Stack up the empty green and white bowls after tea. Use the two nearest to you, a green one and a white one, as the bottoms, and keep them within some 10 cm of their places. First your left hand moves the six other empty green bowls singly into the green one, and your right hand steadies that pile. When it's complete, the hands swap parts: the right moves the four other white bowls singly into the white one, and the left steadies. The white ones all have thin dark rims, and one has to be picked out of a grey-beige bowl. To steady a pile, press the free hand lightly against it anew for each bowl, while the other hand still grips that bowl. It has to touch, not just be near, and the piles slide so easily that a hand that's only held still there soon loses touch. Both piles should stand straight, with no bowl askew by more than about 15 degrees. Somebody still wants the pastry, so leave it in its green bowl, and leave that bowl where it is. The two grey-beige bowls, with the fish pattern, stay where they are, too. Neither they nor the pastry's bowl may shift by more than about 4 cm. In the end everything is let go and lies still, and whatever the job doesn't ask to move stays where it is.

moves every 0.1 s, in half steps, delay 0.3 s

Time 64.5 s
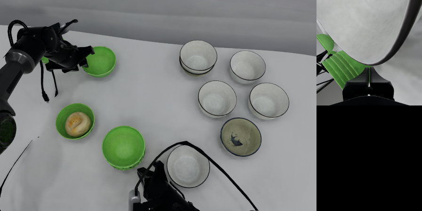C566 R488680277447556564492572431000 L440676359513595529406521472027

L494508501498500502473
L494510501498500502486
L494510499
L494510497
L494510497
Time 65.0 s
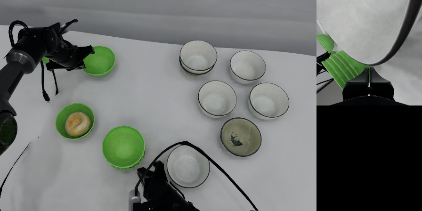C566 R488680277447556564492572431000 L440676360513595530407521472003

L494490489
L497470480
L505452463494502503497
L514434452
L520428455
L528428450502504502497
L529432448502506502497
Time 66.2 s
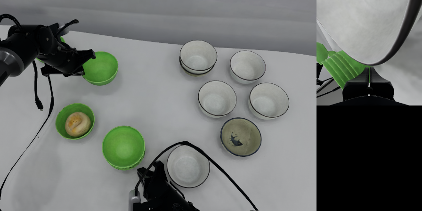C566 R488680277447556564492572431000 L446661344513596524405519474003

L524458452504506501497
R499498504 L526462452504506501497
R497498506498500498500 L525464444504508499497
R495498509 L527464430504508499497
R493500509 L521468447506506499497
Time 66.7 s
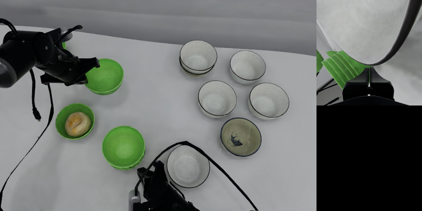C566 R488680277447556564492572431000 L451653333514596523404519477003

R493502509 L523472446506506499497
R493500511 L522476440506508499497
R493500511 L527476428506510499497
R493502511 L521480445504508499497
R495502509 L520484443506508499497
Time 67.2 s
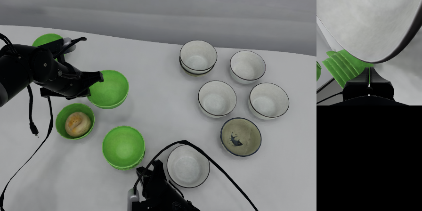C566 R487680278447557563492571430000 L456648320515596523404519482003

R495502509 L520488437506508499497
R495504509 L523492428506510499497
R495504509 L519492443506510499497
R495504509 L516502455506508499497
R497504506 L514508468506508499497
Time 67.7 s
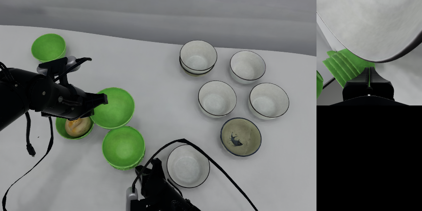C566 R486679279447556563492571430000 L460646306517596523403520488003

R497504506 L514512472506506499497
R497504508 L513510476506506499497
R497504508 L510506483506506499497
R497504508 L508504487506504499497
R497502508 L507502489506504499497
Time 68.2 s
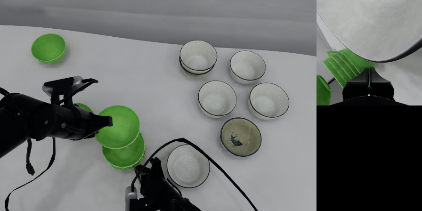C566 R486679279447557563492571430000 L463647296519596523402520494003

R497502508 L507502489506504499497
R497502506 L507504489504504499497
R497502506 L507504491
R497502506 L505500495
R497502506 L504496499
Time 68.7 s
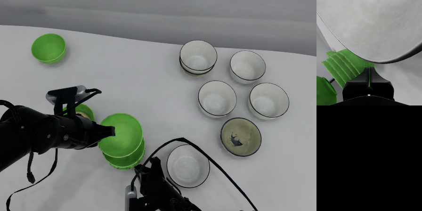C566 R486680279448557563492571430000 L464649292520595524402521497003

R497502506 L503494504
R497502506 L501494504
R499500504 L501494504
L501494504
L501496504
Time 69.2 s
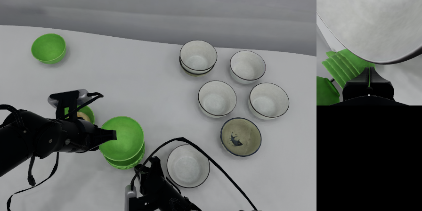C566 R485680280448557563492571430000 L465650291520595523402521497003

L501496504
L501496504
hold
hold
hold
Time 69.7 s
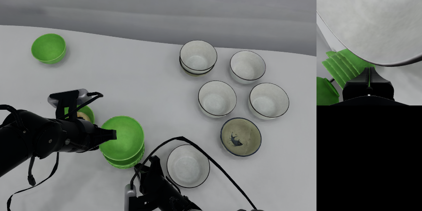C566 R485680280447557563493571430000 L465650291520595524402521497003

hold
hold
hold
hold
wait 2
R498500500 L498520498
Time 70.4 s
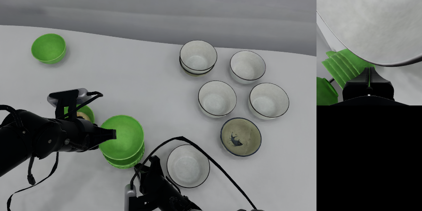C566 R485680280447557563493571430000 L465650291520595525402521498003

L494542499
R498500502 L492556501
L492564501
L494558501
R498500502 L494550501
L496536501
L496530501
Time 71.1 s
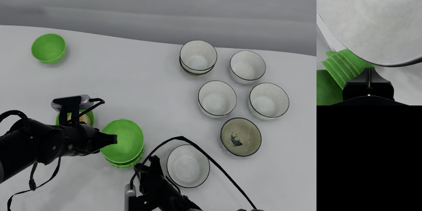C566 R485680280447557563493571430000 L465656291520594526402521500003

L496522501
R498500500 L496518499
L494514499
L494512497
R498500500 L494512497496498501514
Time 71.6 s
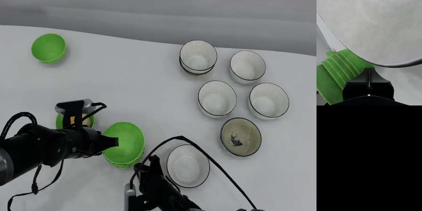C566 R485680280447557563493571430000 L465661291521594527402522500003

L495512497494498501510
L489494495494498501507
L485478492
R502500498 L472466514496492501515
R503500495 L459462540496486501515
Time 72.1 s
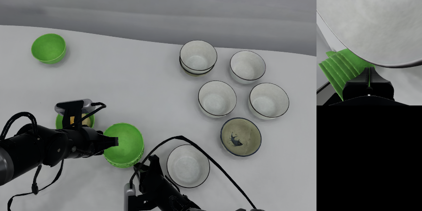C566 R485680281447557563493571430000 L465661291521594527402522499013

R503500494 L463476539496486503508
R507500491 L460488548496486503500
R509500489 L457496556496484503500
R512500484 L455500567494482503500
R512502484 L462508548493486505500
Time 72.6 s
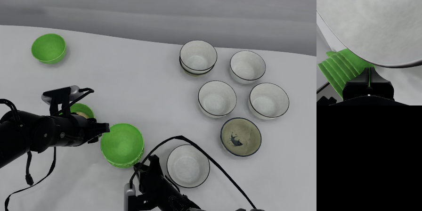C566 R485680281447557563493571430000 L460654297520594529403523493027

R510502485 L460514546493486505500
R510500486 L455516553495484505500
R510500485 L450516563494482503500
R508500485 L458516548494486503500
R506498487 L456518546494486503500
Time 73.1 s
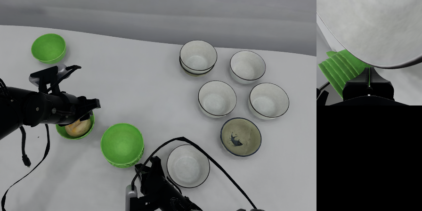C566 R486680280447557563493571430000 L454652310517593533404523483027

R505498489 L452522551494486503500
R505498491 L446522562495484505500
R505498491 L454522545494488503500
R505498489 L452522545494486503500
R505498489 L448526547494486503500
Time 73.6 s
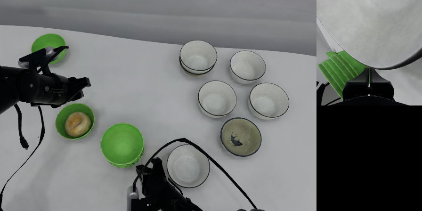C566 R487680279448557563493571430000 L446652323513592536406523474027

R503498490 L441526558494484503500
R503498490 L451526541494488503500
R503498490 L449526539494486503500
R505498491 L443530542494486503500
R505498491 L435532553496484503500
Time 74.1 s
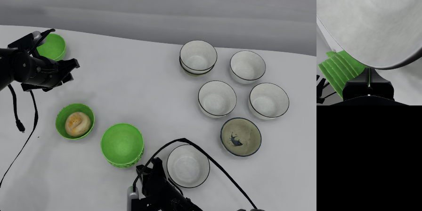C566 R487680279448557563493571430000 L437653336508592539409523465027

R503498494 L447530538496488503500
R501496494 L442532536496486503500
R501496494 L439534539496486503500
R503496495 L432536548497484505500
R503496495 L446532532494488503500
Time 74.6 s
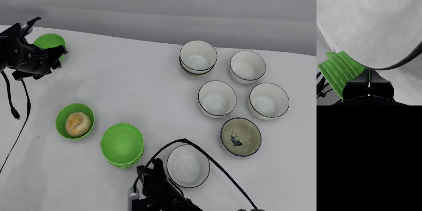C566 R487680279448557563493571430000 L427656346503591541413523457027

R503496495 L442534530494488503500
R501498494 L436538533496486503500
R501498494 L431540540498484502500
R503498494 L443538528496488503500
R503498494 L448538521496490503500
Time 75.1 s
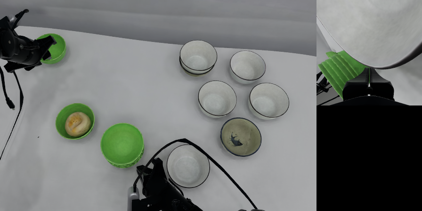C566 R487680279448557563493571430000 L417659356498590544416523450027

R503498494 L454536518496490503500
R503498495 L458534516496492503500
R503498495 L463534511496492501500
R501498494 L469532508494494501500
R501498494 L472530504494494501500
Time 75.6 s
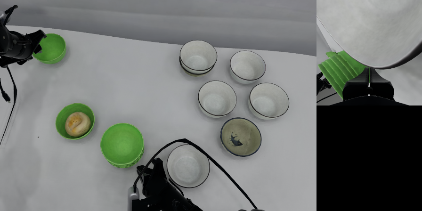C566 R487680279448557563493571430000 L407663363494589546420523445027

R501498494 L474528502494494501500
R501498496 L476528499494496501500
R503498495 L476526501494496501500
R503498495 L476526501494496501500
R501498494 L479526497494496501500
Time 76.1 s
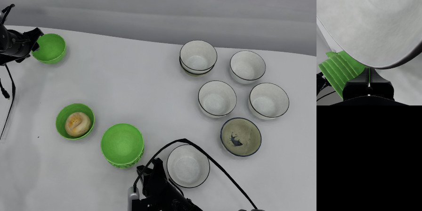C566 R487680279448557563493571430000 L404665367492588547421523443027

R501498494 L485524492494498501500
R501498494 L489522491494498501500
R501498496 L489522491494498501500
R501498496 L491522491494498501500
R503498495 L491522491494498501500
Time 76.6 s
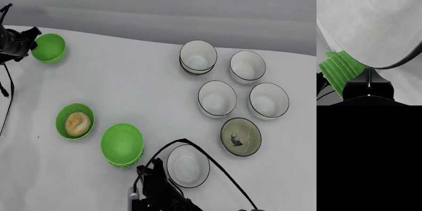C566 R487680279448557563493571430000 L402666368491588547422523442027

R501498494 L491522491494498501500
R501498494 L491522491494500501500
R501498494 L491522491494500499500
R503498495 L491522491494500499500
R503498495 L491522491494498499500
R501498496 L491522491494500501500
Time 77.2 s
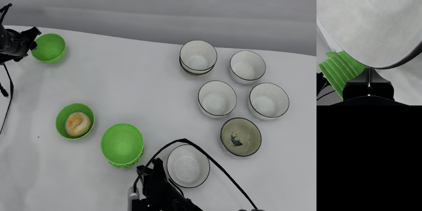C566 R487680279448557563493571430000 L401666368490588547422523441027

R501498496 L491522491494498501500
R501498496 L493522491494498499500
R502496498 L493522491494498499500
R502498498 L491522491494500499500
R502498498 L491522491494500499500
R501498496 L493522491494500499500
R501498496 L493522491494498499500
R501498496 L493522491494498499500
R502498498 L493522491494498499500
R502498498 L493522491494500499500
L493522491494500499500
L495518493
L495514493
L495514493
L495514493
